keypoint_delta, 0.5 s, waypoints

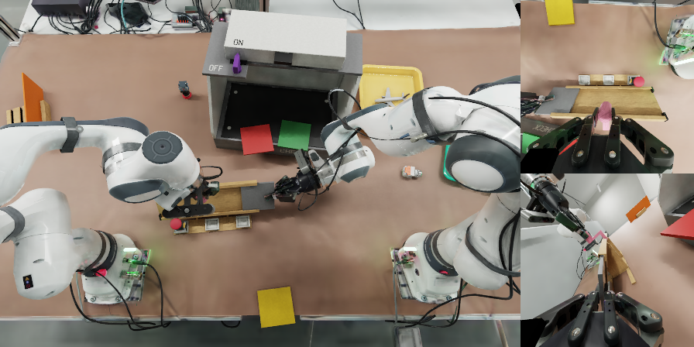R 18 943 266, -91 28 -31, -8 61 78, 7. L -188 834 239, 2 100 1, -100 2 -9, 26. Camera 1042, -1 94 35, 100 1 0

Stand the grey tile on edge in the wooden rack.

R527499501499504506500495495 L499511496519500500468502495
